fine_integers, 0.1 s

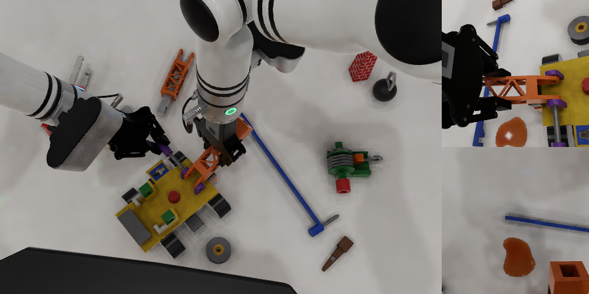R 358 -40 98, -4 3 -100, -78 -63 1, 26. L 386 52 70, 1 -59 -81, -54 68 -50, 12. Camera 97 -34 756, 38 -2 -93, -4 -100 0
35820,-4043,9805,-28234,13452,794,2645,38588,5180,7016,8095,-27274,8891,1244

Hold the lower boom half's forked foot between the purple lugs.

35805,-4023,9808,-28226,13438,774,1557,37996,4764,7027,8120,-27325,8902,5
